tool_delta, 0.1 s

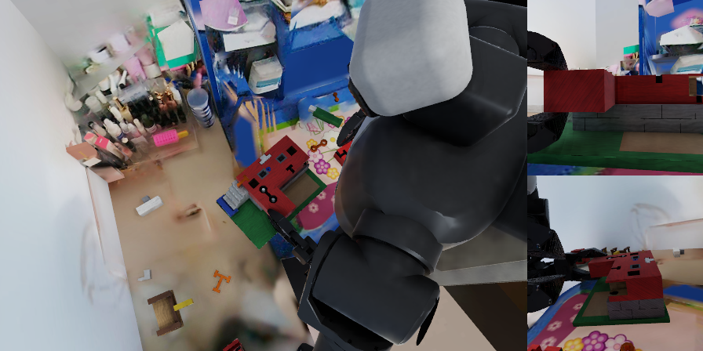R 214 846 409, -64 32 -70, 31 94 15, 19. L 19 925 222, -68 1 73, 0 100 0, 44. Camera 1000, 0 94 34, 100 0 0

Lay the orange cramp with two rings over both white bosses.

R510504501483489476499 L500500500500500500456
